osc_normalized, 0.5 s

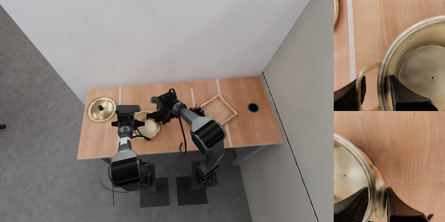R 244 50 89, -3 14 -99, 4 -99 -14, 23. L 237 218 78, 28 13 -95, 2 -99 -13, 32. Camera -161 18 995, 46 0 -89, -4 -100 -2

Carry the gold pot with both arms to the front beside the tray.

[-0.016, -0.016, -0.072, 0.008, 0.002, 0.062, 0.74, -0.062, -0.016, -0.065, -0.001, 0.006, 0.066, 0.73]
